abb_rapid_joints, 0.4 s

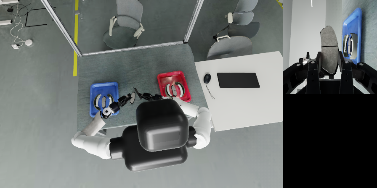R joints -31 -26 68 -93 -35 -6 7, 371 31 193, 39 91 -13, 3 -16 -99, 36. L joints -20 40 -58 -93 41 -23 -17, 369 110 208, 53 -85 0, 4 2 -100, 62. Camera -34 47 1260, 36 -2 -93, -11 -99 -2
T_ROB_R: MoveAbsJ [-30.8,-26.3,68.2,-92.8,-34.7,-6.5,6.6], vmax, fine, tool0;
T_ROB_R: g_MoveTo 35.9;
T_ROB_L: MoveAbsJ [-20.2,40.1,-58.1,-92.5,41.4,-23.3,-16.5], vmax, fine, tool0;
T_ROB_L: g_MoveTo 61.6;

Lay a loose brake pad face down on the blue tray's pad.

T_ROB_R: MoveAbsJ [-29.8,-25.8,67.5,-93.5,-36.3,-7.5,5.8], vmax, fine, tool0;
T_ROB_R: g_MoveTo 0.2;
T_ROB_L: MoveAbsJ [-20.2,40.0,-58.1,-92.5,41.4,-23.0,-16.5], vmax, fine, tool0;
T_ROB_L: g_MoveTo 61.8;
